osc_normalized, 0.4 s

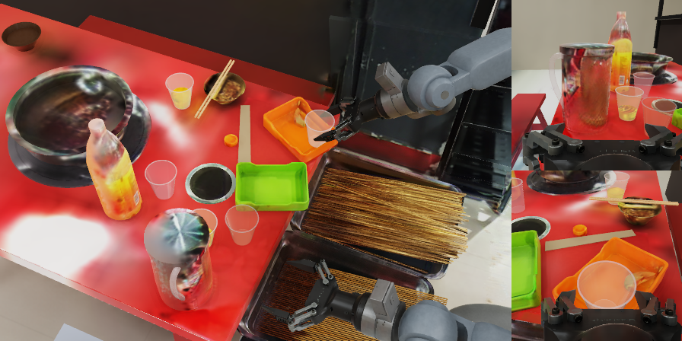R 576 -250 56, 76 7 -64, 9 -100 -1, 77. L 539 211 106, 95 -13 -27, -13 -99 1, 103. Camera 390 751 1154, 20 -59 -78, -94 -34 1

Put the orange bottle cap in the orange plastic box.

[-0.074, -0.033, 0.314, -0.010, 0.071, 0.023, -0.51, 0.000, 0.000, 0.000, 0.000, 0.000, 0.000, -1.00]
